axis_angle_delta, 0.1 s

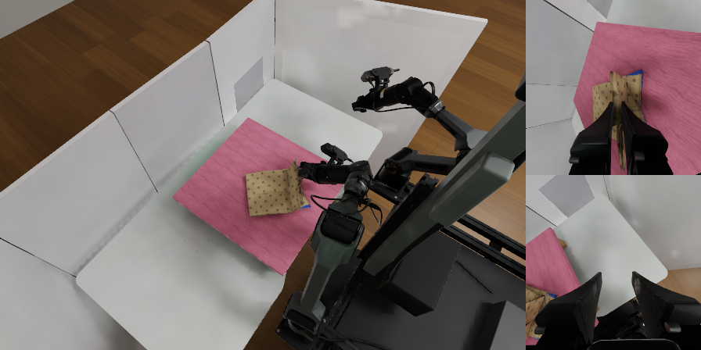R 211 -379 258, 54 -16 -83, -50 -85 -16, 43. L 239 -65 188, 74 6 -67, -58 -45 -68, 12. Camera 10 463 1116, 31 -41 -86, -80 -60 0

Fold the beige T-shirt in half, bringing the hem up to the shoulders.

right rotation: 0.93 -0.25 -0.28 0.1; gripper: 4.4
left position: 0.1 -0.4 1.1; rotation: -0.96 -0.17 0.23 2.3; gripper: 0.0
